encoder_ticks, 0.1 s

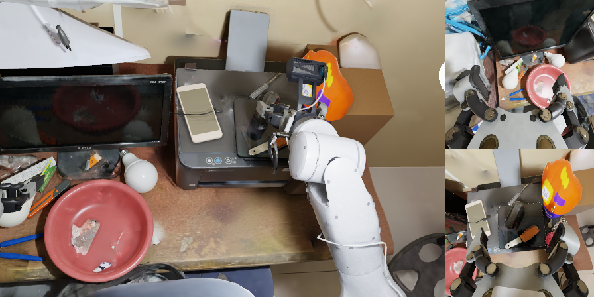R joints -34 -55 66 -101 -60 32 82, 596 -287 316, 78 -5 -63, -10 -99 -5, 121. L joints 69 -54 -86 -135 56 21 -80, 461 244 305, 82 -12 -56, -15 -99 -1, 121. Camera 144 5 1037, 44 -18 -88, -8 -98 16
1656,1422,2803,895,1367,2410,2984,121,2834,1433,1068,512,2690,2290,1139,121

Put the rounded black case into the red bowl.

1750,1375,2717,1012,1340,2468,3017,115,2834,1433,1068,512,2690,2290,1139,121
